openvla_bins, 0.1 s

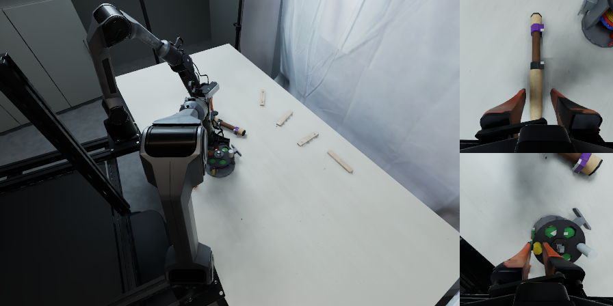R -80 -7 780, 1 50 86, 99 11 -8, 17. L -95 -165 945, 36 73 58, -52 67 -53, 44. Camera 688, 1 -61 -79

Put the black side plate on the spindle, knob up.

128 124 123 128 128 128 71 128 129 130 129 128 128 111
